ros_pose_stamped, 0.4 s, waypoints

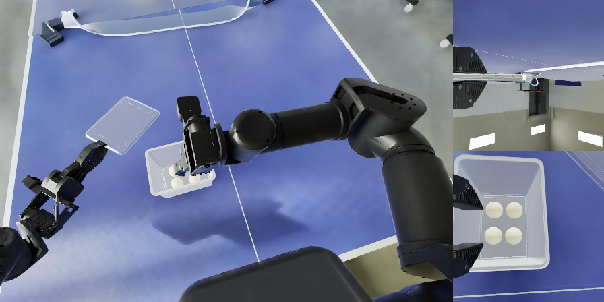R 388 49 146, 18 22 -96, 1 -98 -22, 47. L 541 303 144, 72 -69 -9, 6 -6 100, 9. Camera 148 12 747, 41 -12 -91, -27 -96 0
right_pose: {position: {x: 0.3883, y: 0.0488, z: 0.1464}, orientation: {x: -0.990, y: 0.007, z: -0.092, w: 0.110}}
right_gripper: {position: 0.0468}
left_pose: {position: {x: 0.5411, y: 0.3032, z: 0.1441}, orientation: {x: 0.677, y: 0.291, z: 0.266, w: 0.622}}
left_gripper: {position: 0.0091}

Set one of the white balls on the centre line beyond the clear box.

right_pose: {position: {x: 0.4005, y: 0.0569, z: 0.0599}, orientation: {x: -0.998, y: -0.005, z: -0.055, w: 0.000}}
right_gripper: {position: 0.0480}
left_pose: {position: {x: 0.5410, y: 0.3009, z: 0.0722}, orientation: {x: 0.713, y: 0.305, z: 0.247, w: 0.582}}
left_gripper: {position: 0.0000}
